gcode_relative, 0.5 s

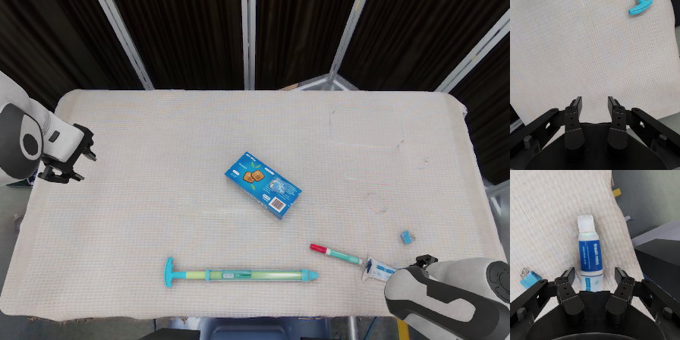R 262 -413 32, 0 0 -100, -93 37 0, 68. L 471 417 226, 0 0 -100, -95 31 0, 44. Camera 233 3 870, 37 1 -93, 6 -100 1

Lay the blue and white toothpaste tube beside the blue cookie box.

T1 G91 G1 X0.3 Y0.1 Z0.5 A0.0 B0.0 C0.0 S28.1
T2 G91 G1 X0.0 Y0.0 Z0.0 A0.0 B0.0 C0.0 S44.0
